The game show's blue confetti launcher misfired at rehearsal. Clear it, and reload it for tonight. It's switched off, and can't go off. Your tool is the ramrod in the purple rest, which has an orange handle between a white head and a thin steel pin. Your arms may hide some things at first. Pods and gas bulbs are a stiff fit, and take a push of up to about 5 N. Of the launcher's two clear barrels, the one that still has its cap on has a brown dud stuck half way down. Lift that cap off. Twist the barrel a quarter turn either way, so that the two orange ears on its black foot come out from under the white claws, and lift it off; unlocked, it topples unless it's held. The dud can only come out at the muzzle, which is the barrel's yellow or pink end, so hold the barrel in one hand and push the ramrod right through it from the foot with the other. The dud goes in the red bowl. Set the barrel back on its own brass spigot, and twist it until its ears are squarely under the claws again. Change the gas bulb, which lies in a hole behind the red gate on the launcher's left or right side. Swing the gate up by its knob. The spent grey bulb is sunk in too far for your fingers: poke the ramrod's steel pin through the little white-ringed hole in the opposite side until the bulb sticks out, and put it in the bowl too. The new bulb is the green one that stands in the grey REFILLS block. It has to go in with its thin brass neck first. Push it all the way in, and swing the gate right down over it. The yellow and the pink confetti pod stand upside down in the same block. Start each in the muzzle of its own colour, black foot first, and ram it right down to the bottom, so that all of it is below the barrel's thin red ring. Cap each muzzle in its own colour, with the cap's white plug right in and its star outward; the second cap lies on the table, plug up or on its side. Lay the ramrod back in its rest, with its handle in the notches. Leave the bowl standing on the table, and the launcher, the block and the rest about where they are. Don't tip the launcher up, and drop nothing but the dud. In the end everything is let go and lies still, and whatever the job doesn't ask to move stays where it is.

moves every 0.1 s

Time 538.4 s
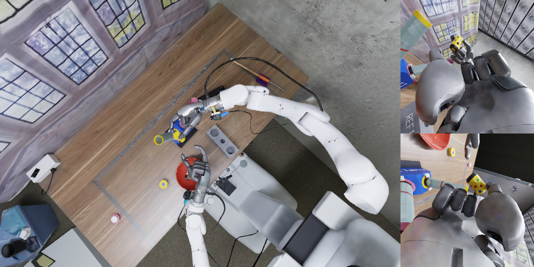C580 R476701281464525410572446456028e612703298 L487715264431469565568442544068e514714125

R471500491518497506490 L491517481494489483500
R471500491517497507490 L491518482494489483500
R472500490517496507490 L492518482494490483500
R472501491517496506490 L492518482494491483500
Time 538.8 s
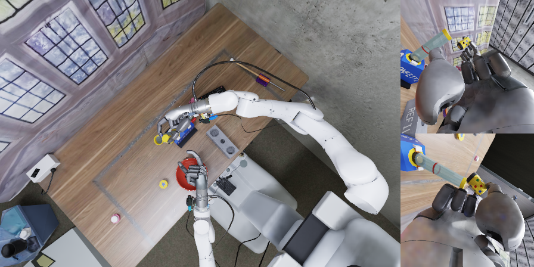C580 R465701278464543417578465448028e604700299 L481721258417491554545432558068e518712117

R473500492516497506490 L492518483493491483500
R475500493515497505490 L491519483493491483500
R479501494513498504490 L492519483493493483500
R481500496511498504490 L491520483493493482500
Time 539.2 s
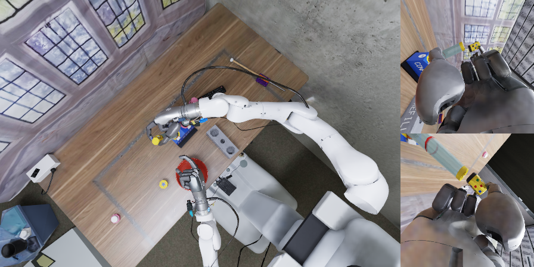C580 R456701275463556425582482446028e597697299 L475727251411517543520429568068e519708112

R484500496509498504490 L491520484493494482500
R486500497508499503490 L492519484494494482500
R490503499507499502490 L491519484493495483500
R492505500505499502490 L490520485493495482500
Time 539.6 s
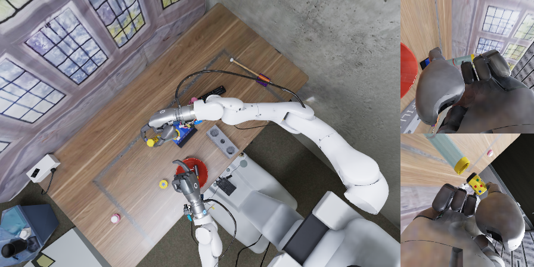C580 R451702274462561431584491447028e594695299 L470735246416543533495433574068e516702108

R496507502503500501490 L489519485493495483500
R499507502 L490519485493495483500
R500506503 L490519485493495483500
R501508504 L489518485494495483500
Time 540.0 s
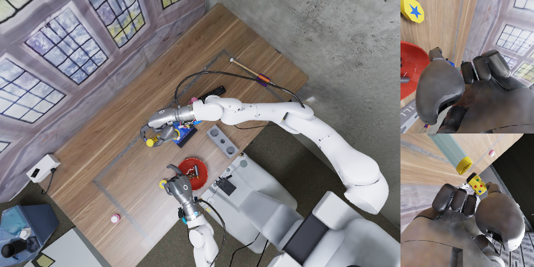C580 R451703275462562431584493447028e594695299 L464743240428566522473444578068e512696106

R501507503 L488518485494496482500
R500505501 L488519485493496482500
R500502501 L487518486493497483500
R500502501 L487519487493498483500
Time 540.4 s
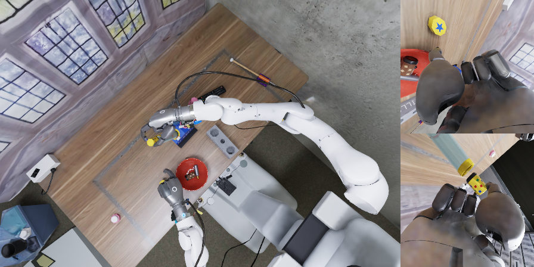C580 R451704275462562432584493447028e594696299 L461752234448585512455461581068e508691106

R500502501 L484517489494499484500
R500502501 L483515491494500484500e493499506
L484514492495501484500e493504509
L485512494497501485500
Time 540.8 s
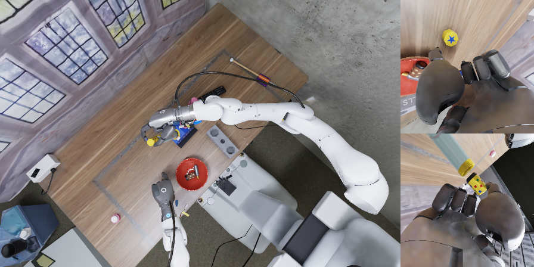C580 R451704275462562432584493446028e594696299 L457759231472596505449480583068e504689108

L487506497498500492500
L490506497498501493500
L497510498498502490500
L494508497498501493500e496508509
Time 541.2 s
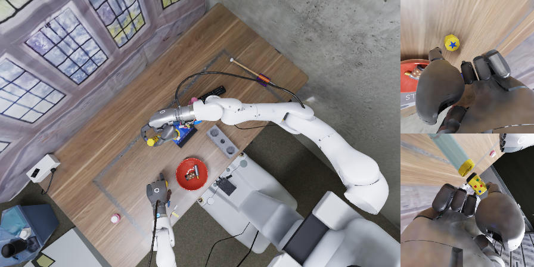C580 R451704275462562432584493446028e594696299 L455762229483598503448488585068e501689111

L494506499498501494500e497509509
L497507500499501493500
L496505500499501495500
L498506499499502494500
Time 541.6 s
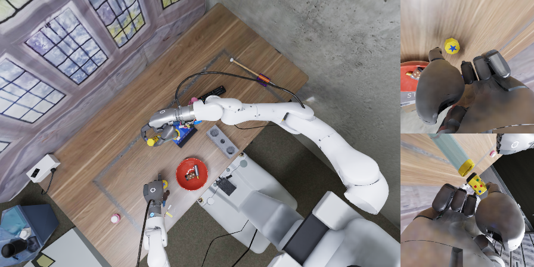C580 R451705275462562432584492446028e594696299 L453764229492600501449495586068e499692114

L499507500499502493500
L497508499499501494500
L498506500499501495500
L499504500500501497500
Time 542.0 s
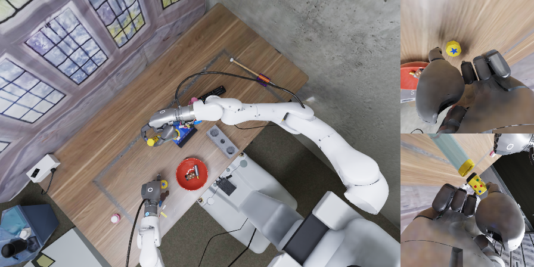C580 R451705275462562432584493446028e594696299 L452766228499600500450500587068e497693118

L500502501
L502501501
L503501501
L502501501
L502501501
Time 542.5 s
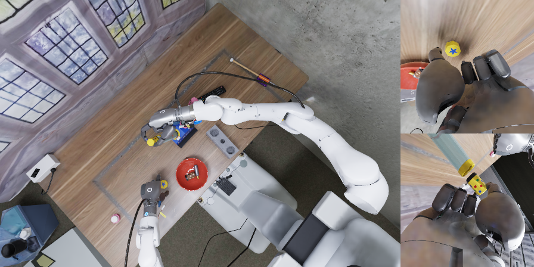C580 R451705275462562432584492446028e594696299 L452767228500600500451499587068e497693118

L502501501
hold
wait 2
R501503500499501498490 L500509500
R502505500498502497490 L500518500
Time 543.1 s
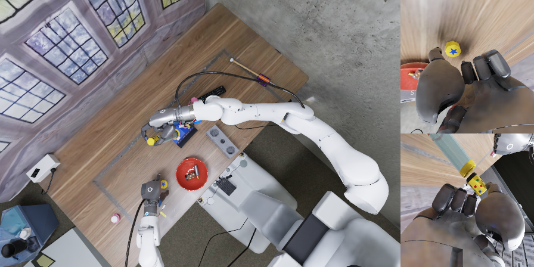C580 R451706276462563432583491445028e594696299 L452769228500600501451499587068e497694119

R503507498 L501522500
R504507499 L501520500
R504509502 L500511500500500500460
R503509503 L500504500499500500460
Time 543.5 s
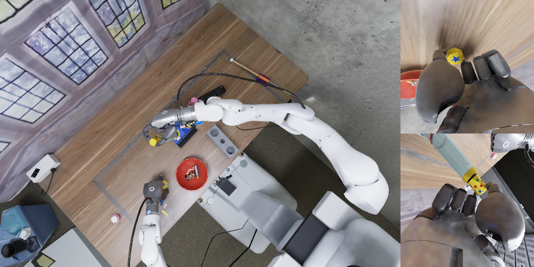C580 R452709276462562431583489445028e596697298 L452775228500600500451500587043e498697120

R503509503 L499500500500500500460
R503510503 L499500500500500500463
R503512504 L499500500500500500463
R502509503 L500500500500500500463
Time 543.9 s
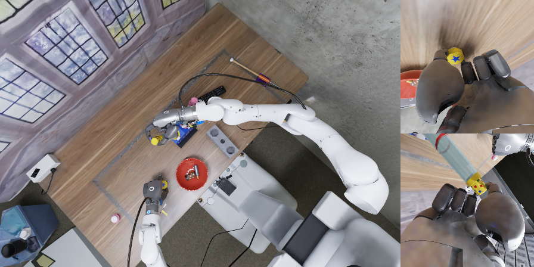C580 R453712277462562431583490445028e597698298 L452775228500600501451499587040e498696120

R502506502 L500493500
R502507502 L500488499
R502508502 L498485499
R502508502 L499492497
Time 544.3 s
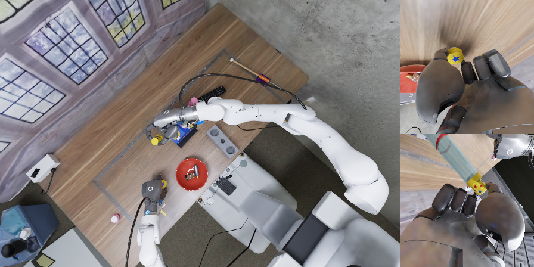C580 R453712277462562431583490445028e597699298 L452770229500600501451499587040e497695120

R502507502 L501495497
R501506502 L501496496
R501505502 L500494496
R501505501 L500495496
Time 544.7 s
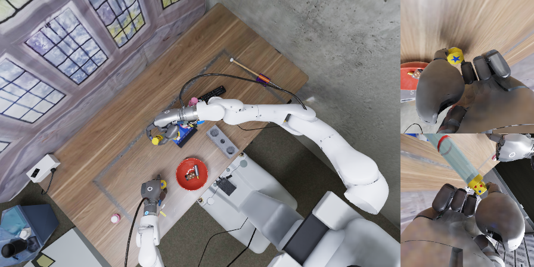C580 R454713277462562431583490445028e598699298 L452767229500600501451499587040e497694119

R501503501 L501495497
R500502501 L501497497
L501499497
L501502496
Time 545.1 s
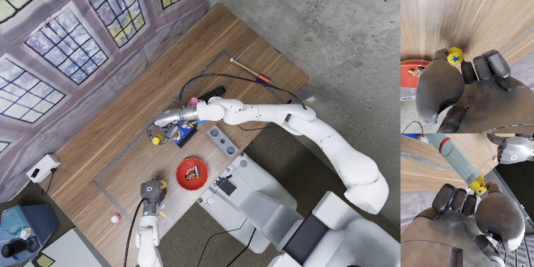C580 R454714278462562431583489445028e598699298 L452765229500600501451499587040e497693119

L501503497
L501503497
L501502497
L501502497
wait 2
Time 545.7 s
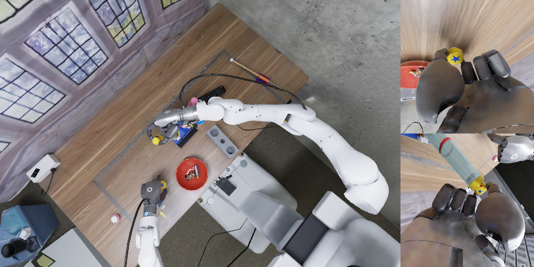C580 R454714278463562431583489445028e598699298 L452766228500600501451499587040e497693118

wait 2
R500500500500500500529
R500500500500500500529
R500499499500500500522
R500497498
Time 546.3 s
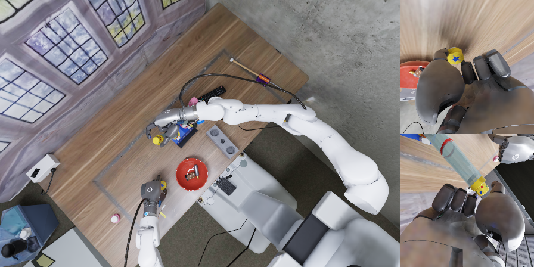C580 R454715278463563432583489445051e598699298 L452766228500600501451499587040e497693118

R500497498
R500498499
R500498499
R504491507
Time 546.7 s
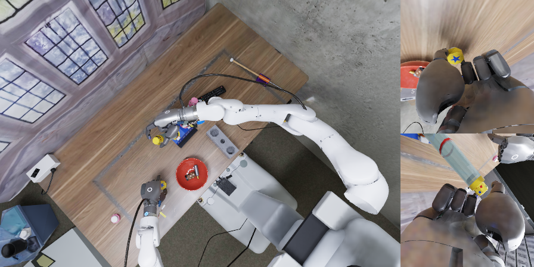C580 R454714278463562431583489445051e598698298 L452766228500600501451499587040e497693118

R509485515
R515482521
R519483519
R525490512501502499489
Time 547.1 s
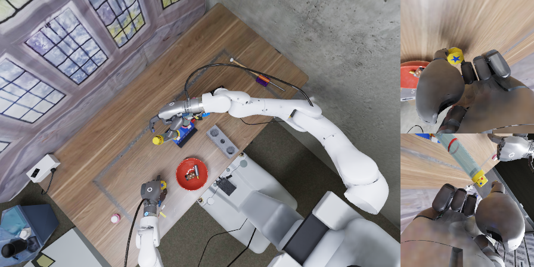C580 R460707285462563432582489444049e603696301 L452766228500600501451499587040e497693118

R529498506500503498489
R532502500500502499495
R532503501500502499500
R533503501500502498500
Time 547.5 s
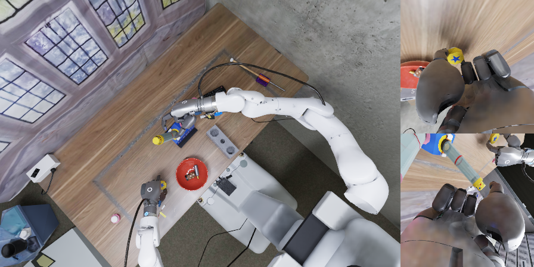C580 R470707286461563433581488442042e613697303 L452766228500600501451499587040e497693118

R532502501500503498500
R532502501500503499500
R532502501500502499500
R532504503500503498500
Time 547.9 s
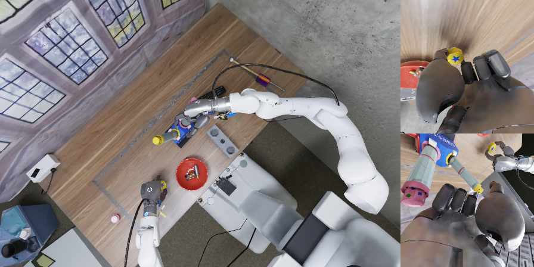C580 R484707287460564435578487439042e628696303 L452766228500600501451499587040e497693118

R532504505500504498500
R532505505501504498500
R532506506501504498500
R531508508500504498500
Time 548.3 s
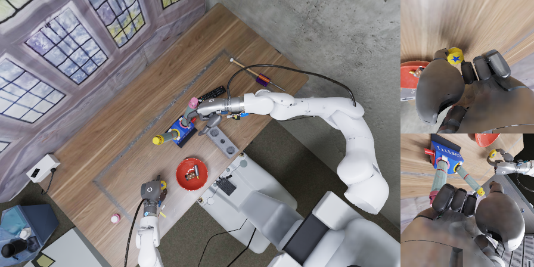C580 R496708290458566437574486435042e640692302 L452766228500600501451499587040e497693118

R530509510500504497500
R530510511500505497500
R529510512501505497500
R528512513501506497500
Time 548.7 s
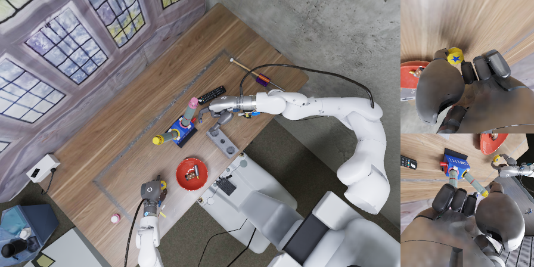C580 R506710294456567440570484430042e651688300 L452766228500600501451499587040e497693118

R527512514501506497500
R527513514500506496500
R527514516500506496500
R525515517500506496500e519507483
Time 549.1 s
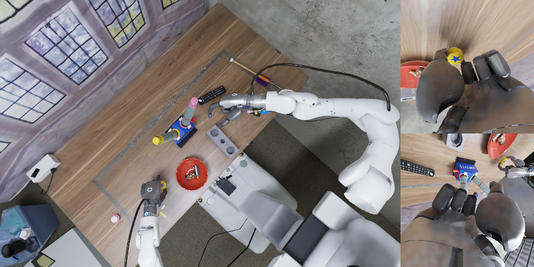C580 R517715301454570445563482424042e661683296 L452766228500600501451499587040e497693118

R525516517500506496500e516513481
R524515517500507497500
R524514518500507497500
R524515517500507496500
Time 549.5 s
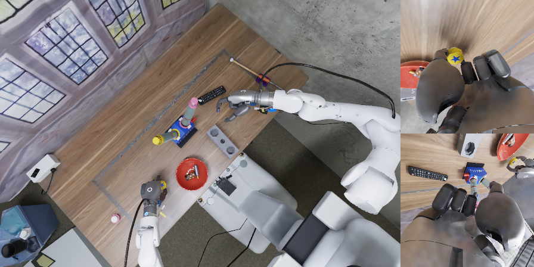C580 R526720308452572450555480419042e667686290 L452766228500600501451499587040e497693118

R524515518500507496500
R524515517500507496500
R524515517500507496500
R524515517501507496500
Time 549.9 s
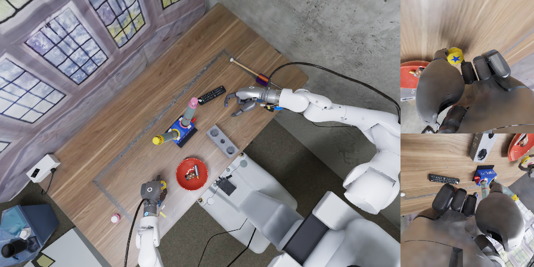C580 R533724315451575455547479414042e671687285 L452766228500600501451499587040e497693118

R524515518501507496500
R524515517500507496500
R523515518500507496500
R523515519501508496500
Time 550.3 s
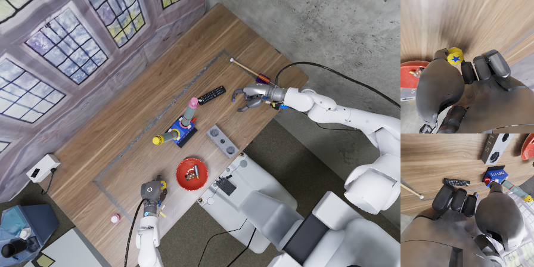C580 R543730323450578462536478409042e676687281 L452766228500600501451499587040e497693118

R524515519501508496500
R523515519501508496500
R522515519501508495500
R522516520501509495500
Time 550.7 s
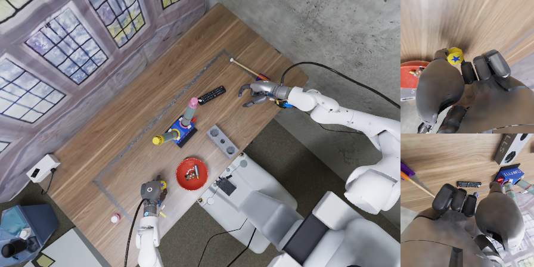C580 R550734330451581468526478406042e678687278 L452766228500600501451499587040e497693118

R522515520501509496500
R522516520501509496500
R522516520501509495500
R522516520501509495500
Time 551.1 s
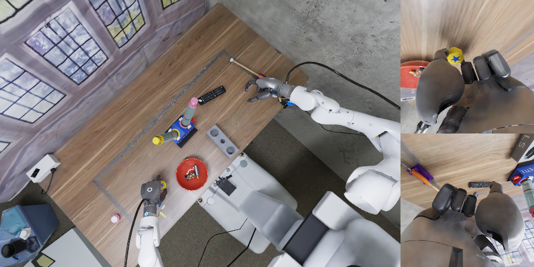C580 R559740339452585476511479403042e679688276 L452766228500600501451499587040e497693118

R521516519502509495500
R521517519502509495500
R520517519501510495500
R520516520501510495500
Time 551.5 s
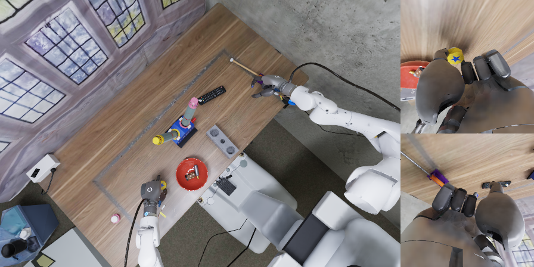C580 R567746347455588485497481402042e678688277 L452766228500600501451499587040e497693118

R518514521502510495500
R518515521503510495500
R517515521503510495500
R517515520502510494500
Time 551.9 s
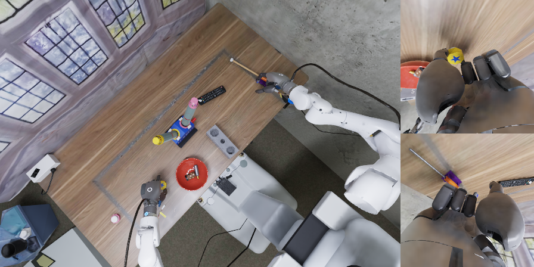C580 R575752355460591494481485403042e675691278 L452766228500600501451499587040e497693118

R517515521502510494500
R516514522503510495500
R517515521503511495500
R516515520502511495500
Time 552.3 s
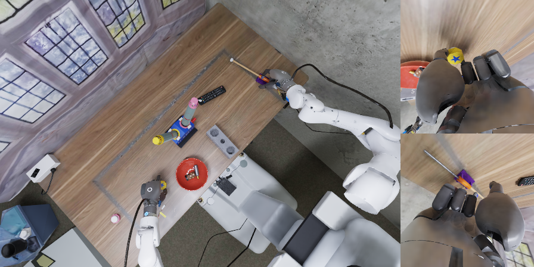C580 R581756363466594502468491406042e671693281 L452766228500600501451499587040e497693118

R515514520502510495500
R513512518502508496500
R511511515502507496500
R507507509501504498500
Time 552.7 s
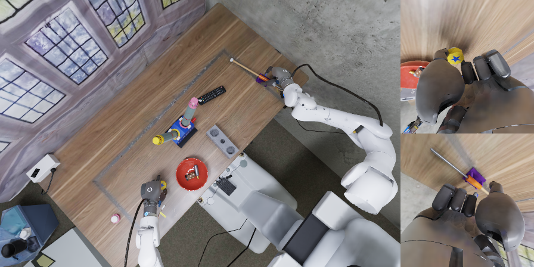C580 R586762370472596509456496410042e666698283 L452766228500600501451499587040e497693118

R505505508500504498500
R507505509501504498500
R505504507501503499500
R505505505501503499500
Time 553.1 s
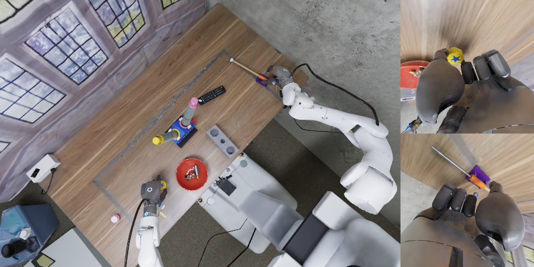C580 R588763372474596511452497412042e663699284 L452766228500600501451499587040e497693118

R505504506501503498500
R504504505500502498500
R504503505500502499500
R505503505501503499500
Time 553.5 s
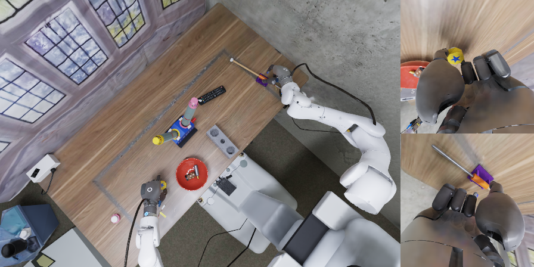C580 R590764374476596512449498414042e662700285 L452766228500600501451499587040e497693118

R506503505501503498500
R504504505
R503502504
R502500502
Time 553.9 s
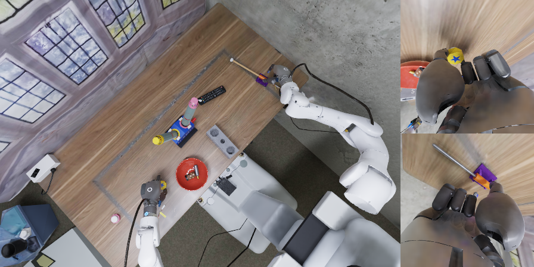C580 R591766375478597513448499415042e661701285 L452766228500600501451499587040e497693118

hold
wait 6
R499510502500501500500
R497520504500502499500
R495525503
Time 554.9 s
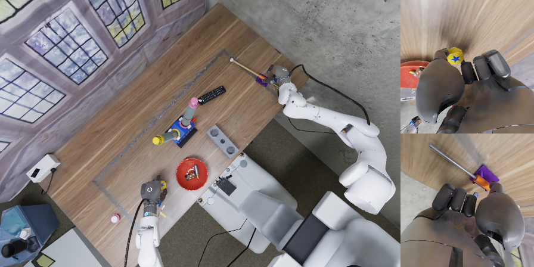C580 R591770377479597514446500416042e658703285 L452766228500600501451499587040e497693118

R493523503
R496513502500500500460
R498505500500500500460
R499500501500500501487
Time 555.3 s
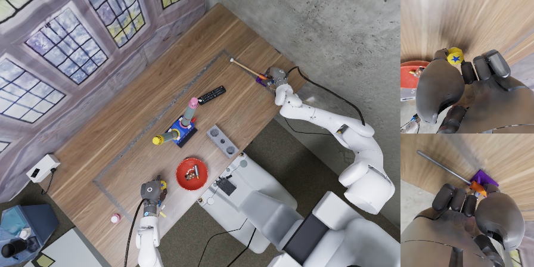C580 R589774377479597514446501416015e656705284 L452766228500600501451499587040e497693118

R499500501500500501487
R500500500500500500487
R500492499
R500482499
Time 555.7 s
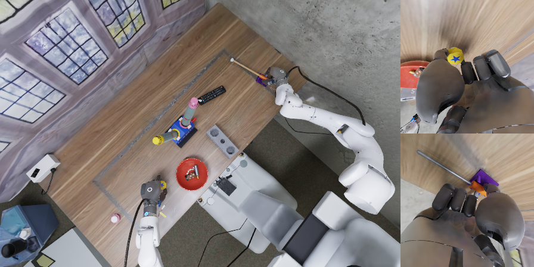C580 R590774377480597513446500416015e656705285 L452766228500600501451499587040e497693118

R498475501
R498475501
R498486500
R499494500
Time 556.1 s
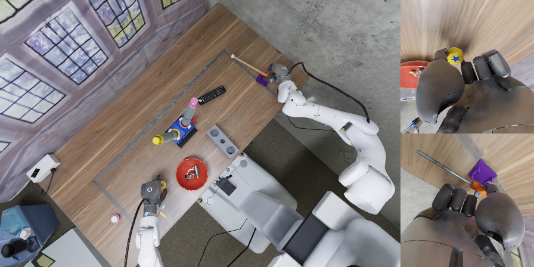C580 R589765377480597514446501416015e658701287 L452766228500600501451499587040e497693118

hold
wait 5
R496487500500499501490
R493473499501497501490
R485468499504494502490
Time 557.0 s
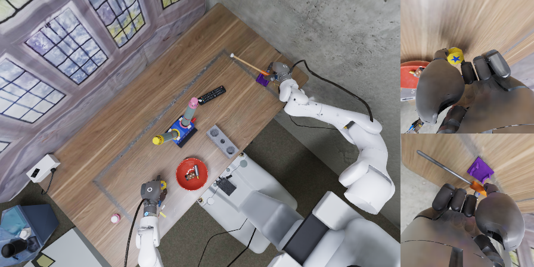C580 R587759377478596514449501414015e659699288 L452766228500600501451499587040e497693118

R479474497504492502490
R477481494504490502490
R476480495505490503490
R477481494505490503490
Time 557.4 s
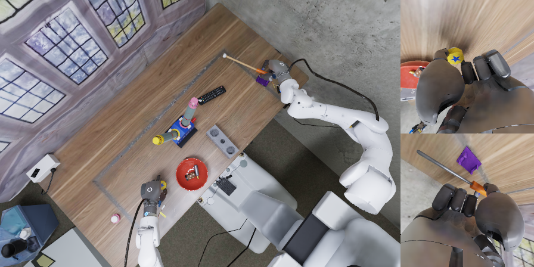C580 R578751375472595516460504408015e662695289 L452766228500600501451499587040e497693118

R477481495504490503490
R477480495505490502490
R477481495505490502490
R476482495505490503490
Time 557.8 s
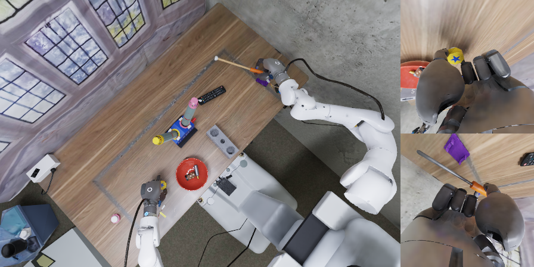C580 R570744373467593517472508404015e664692289 L452766228500600501451499587040e497693118

R477481496504491503490
R478481495504491502490
R477480495505490502490
R476481495505490503490
